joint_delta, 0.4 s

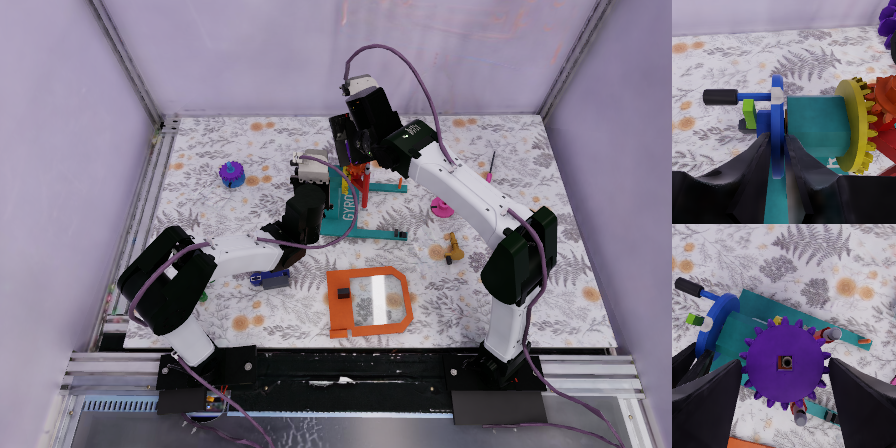R joints 38 107 106 -41 16 13, 418 -15 260, 75 25 -61, 32 -95 0, 66. L joints -49 95 46 35 -39 -7, 395 75 182, 99 -7 -13, -7 -100 0, 9. Camera -194 15 965, 51 2 -86, 1 -100 -1

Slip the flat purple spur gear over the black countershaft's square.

R498492483511500496459 L500500500500500500491
